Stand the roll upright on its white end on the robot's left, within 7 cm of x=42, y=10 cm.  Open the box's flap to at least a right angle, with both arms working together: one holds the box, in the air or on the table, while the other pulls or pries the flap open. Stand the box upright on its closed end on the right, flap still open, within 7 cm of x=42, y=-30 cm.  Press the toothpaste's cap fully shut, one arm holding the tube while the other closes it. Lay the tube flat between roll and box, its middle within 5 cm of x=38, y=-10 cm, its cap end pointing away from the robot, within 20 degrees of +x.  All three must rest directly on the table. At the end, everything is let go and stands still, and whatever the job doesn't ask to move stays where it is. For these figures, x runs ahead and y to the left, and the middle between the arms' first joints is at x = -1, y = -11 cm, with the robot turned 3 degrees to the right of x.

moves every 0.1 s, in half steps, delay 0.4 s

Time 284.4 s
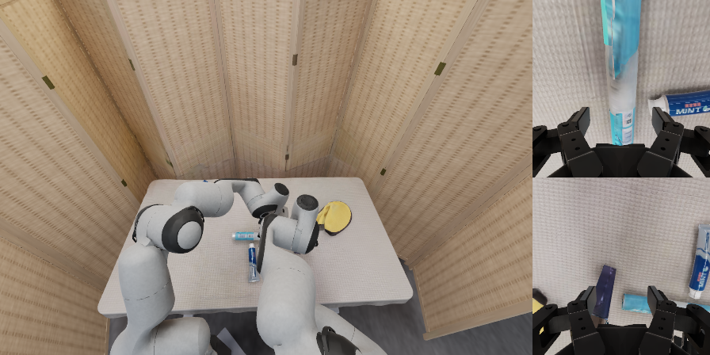C547 R528727363498600510401500484058e512622247 L486756395469595499498498400069e431633326

R500506500 L498496498
R500504500 L498496498
R498504502 L498496498
R498502502 L498496498
L498496498
L498498498
L498498496
R500500504 L498500496
R500500504 L498502496
R500498504 L498502496
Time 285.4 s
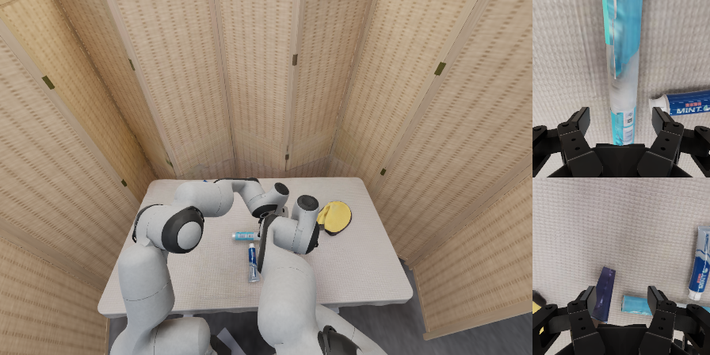C547 R528728362498600509401499484058e513621247 L486756395469595499498499400069e431633326

R500498504 L498502496
hold
hold
hold
hold
hold
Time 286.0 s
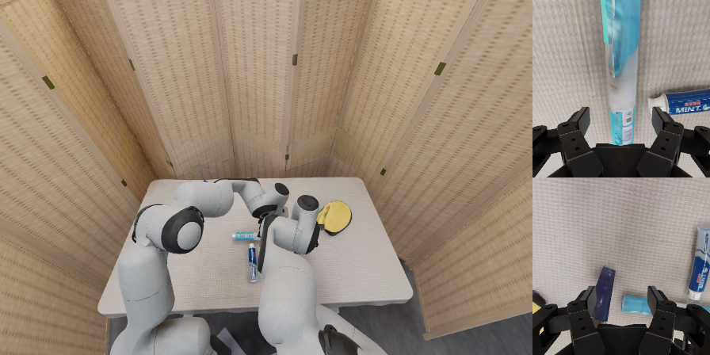C547 R528728362497600509401499484058e513621247 L486756395469595499498499400069e431632326

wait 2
L492530499
L484558497500496500500
L486558499
L486574501
L490582505
L495578508
L500570506
